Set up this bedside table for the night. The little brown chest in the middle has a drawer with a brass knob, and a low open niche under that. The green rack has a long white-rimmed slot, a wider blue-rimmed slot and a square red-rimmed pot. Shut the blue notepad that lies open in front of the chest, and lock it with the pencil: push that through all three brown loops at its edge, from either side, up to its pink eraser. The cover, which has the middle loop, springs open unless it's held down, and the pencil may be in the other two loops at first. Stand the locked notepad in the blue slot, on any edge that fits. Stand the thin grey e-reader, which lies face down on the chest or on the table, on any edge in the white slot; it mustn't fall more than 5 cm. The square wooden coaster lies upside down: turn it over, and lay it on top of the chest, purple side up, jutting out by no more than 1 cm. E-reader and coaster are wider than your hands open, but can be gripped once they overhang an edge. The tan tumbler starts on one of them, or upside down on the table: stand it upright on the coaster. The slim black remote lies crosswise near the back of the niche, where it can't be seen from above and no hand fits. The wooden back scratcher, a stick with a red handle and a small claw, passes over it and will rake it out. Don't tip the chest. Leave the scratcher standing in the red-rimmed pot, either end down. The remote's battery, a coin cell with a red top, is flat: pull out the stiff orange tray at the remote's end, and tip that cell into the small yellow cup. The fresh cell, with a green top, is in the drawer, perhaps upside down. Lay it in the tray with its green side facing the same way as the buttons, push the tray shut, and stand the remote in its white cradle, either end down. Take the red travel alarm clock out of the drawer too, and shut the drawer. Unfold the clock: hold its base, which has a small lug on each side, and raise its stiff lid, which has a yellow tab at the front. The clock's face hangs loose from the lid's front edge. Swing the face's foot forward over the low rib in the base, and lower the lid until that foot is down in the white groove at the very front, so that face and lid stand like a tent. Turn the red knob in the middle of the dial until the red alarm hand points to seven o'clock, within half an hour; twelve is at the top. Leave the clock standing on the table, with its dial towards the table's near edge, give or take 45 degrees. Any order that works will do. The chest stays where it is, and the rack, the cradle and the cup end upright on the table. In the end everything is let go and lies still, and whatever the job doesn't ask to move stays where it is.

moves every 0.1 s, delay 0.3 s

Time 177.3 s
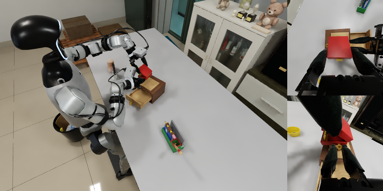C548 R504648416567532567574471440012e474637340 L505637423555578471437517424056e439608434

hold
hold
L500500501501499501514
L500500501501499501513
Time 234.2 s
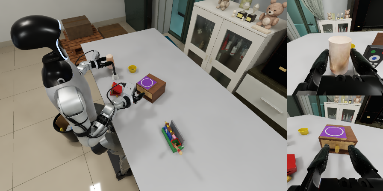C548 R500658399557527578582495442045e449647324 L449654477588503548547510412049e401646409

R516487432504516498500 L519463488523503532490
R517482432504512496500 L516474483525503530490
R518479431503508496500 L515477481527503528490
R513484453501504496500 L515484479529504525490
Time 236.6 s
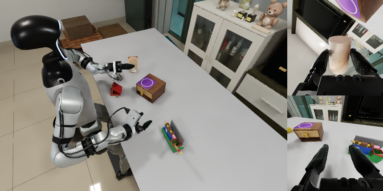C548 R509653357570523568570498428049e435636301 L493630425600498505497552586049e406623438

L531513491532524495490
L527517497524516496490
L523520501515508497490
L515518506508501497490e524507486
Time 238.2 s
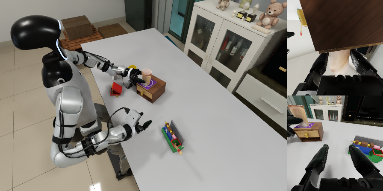C548 R509653357570523568570498428049e435636301 L510646413589503455545496589049e431626431

L500498499
hold
hold
hold
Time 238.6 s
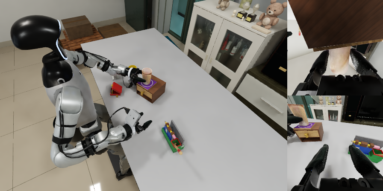C548 R509653357570523568570498428049e435636301 L511645414590503456544495590049e431625431

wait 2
L500502500
L500504500
L500506500
L500508501
L499508501
L500507502
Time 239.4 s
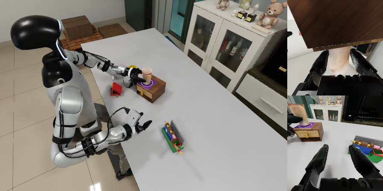C548 R509653357570523568570498428049e435636301 L511645413590502456545495589049e431626431

L499506502e505500497
L499506502e504499498
L498507501
L498506502
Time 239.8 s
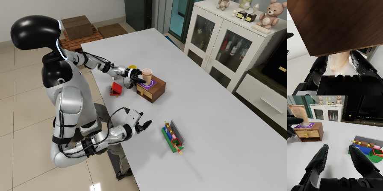C548 R509653357570523568570498428049e435636301 L511646413589501455545494589049e432627430

L499506501
L499506501
L499506501
L500500500500500500490
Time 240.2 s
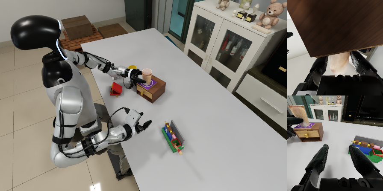C548 R509653357570523568570498428049e435636301 L511646413589500455545494589049e433626430

hold
hold
hold
L500500500500500500528
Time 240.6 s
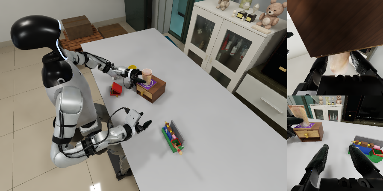C548 R509653357570523568570498428049e435636301 L511646413589500455545494589049e433626430

L500500500500500500528
L500500500500500500524
L500497500500500499506
L500498500
L500498500
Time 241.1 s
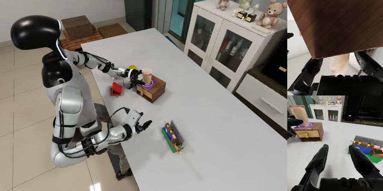C548 R509653357570523568570498428049e435636301 L511646413589501455545495589073e433626430

L500498498
L500499498
hold
L493497503
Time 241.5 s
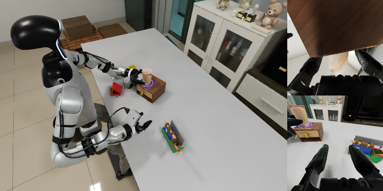C548 R509653357570523568570498428049e435636301 L511646414590501456544494590075e433626430

L486495507
L481493508
L482494505
L485494503
L492497501
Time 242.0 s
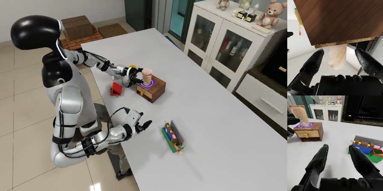C548 R509653357570523568570498428049e435636301 L508645416590501456544494590075e430625432

L493497501
L493497502
L492496503e497491505
L493497503e499491505
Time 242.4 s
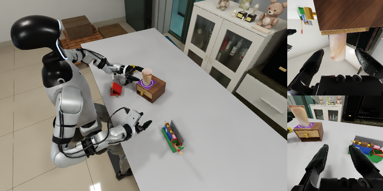C548 R509653357570523568570498428049e435636301 L503643417590501456544494589075e426622436

L493497504
L492497505
L495497504
L498497502
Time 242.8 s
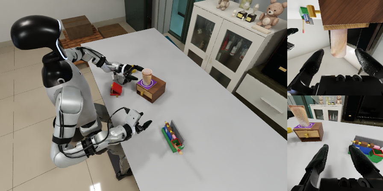C548 R509653357570523568570498428049e435636301 L501641418589501455545494589075e425620437

L500498501
L500499502
L501499502
L501499502
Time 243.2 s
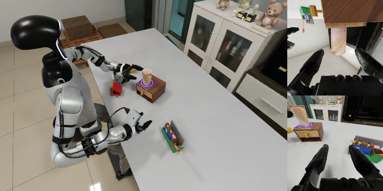C548 R509653357570523568570498428049e435636301 L499641418589501455545495589075e424619438

L501499502
hold
hold
hold
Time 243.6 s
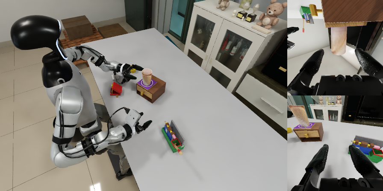C548 R509653357570523568570498428049e435636301 L499641418589501455545494589075e424618438

hold
hold
hold
hold
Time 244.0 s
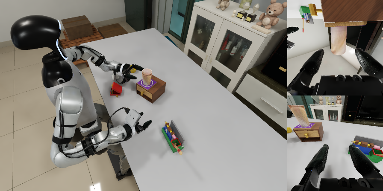C548 R509653357570523568570498428049e435636301 L499641418589501455545494589075e424618438

hold
hold
hold
hold
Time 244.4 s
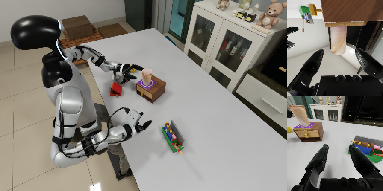C548 R509653357570523568570498428049e435636301 L499641418589501455545495589075e424618438

done
